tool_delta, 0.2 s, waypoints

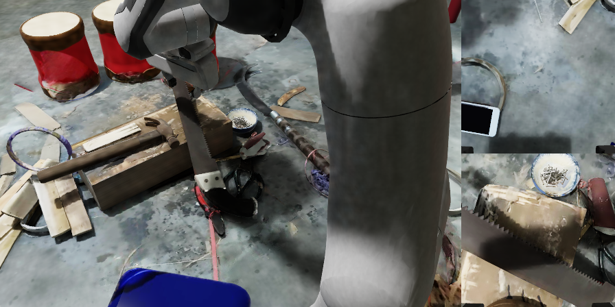R -121 512 763, 3 100 2, 77 -1 -63, 66. L -502 430 206, 2 100 -5, 85 1 52, 78. Camera 729, -1 69 72, 100 2 0

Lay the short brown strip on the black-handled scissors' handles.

R527503510499501483502
